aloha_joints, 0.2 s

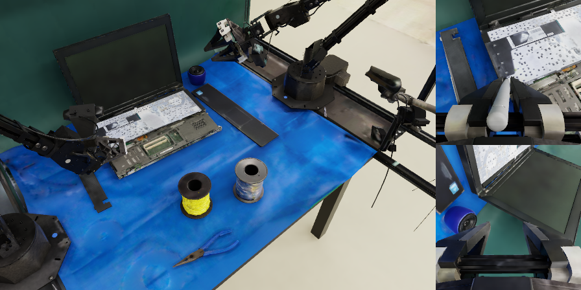R joints -52 -34 68 -79 -20 -36, 198 -233 155, 45 76 -47, 3 51 86, 45. L joints 5 0 61 99 43 -145, 162 184 52, 71 -38 -59, -47 -88 0, 4. Camera -537 343 747, 52 -43 -73, -63 -77 0
[0.082, 0.003, 1.069, 1.720, 0.748, -2.524, 0.07, -0.914, -0.593, 1.192, -1.381, -0.353, -0.633, 0.71]

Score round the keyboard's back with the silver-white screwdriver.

[0.119, -0.010, 1.049, 1.726, 0.729, -2.491, 0.00, -0.914, -0.593, 1.192, -1.381, -0.353, -0.633, 0.71]
